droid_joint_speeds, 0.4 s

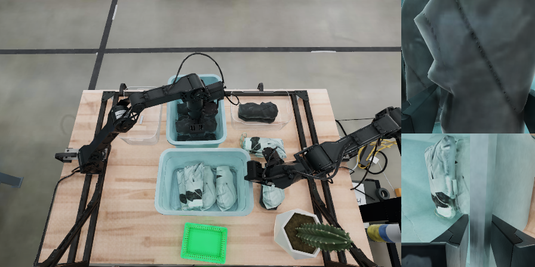R joints 25 70 51 -32 17 109, -88 -149 174, 3 68 -73, -2 -73 -68, 16. L joints 23 138 132 -86 4 17, 158 38 106, -8 -1 -100, -99 -8 8, 62. Camera -260 7 934, 41 1 -91, 0 -100 -1

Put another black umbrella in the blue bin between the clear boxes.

[0.00, 0.00, 0.00, 0.00, 0.00, 0.00, 1.00, -0.01, 0.02, -0.04, 0.03, -0.02, 0.03, 0.74]
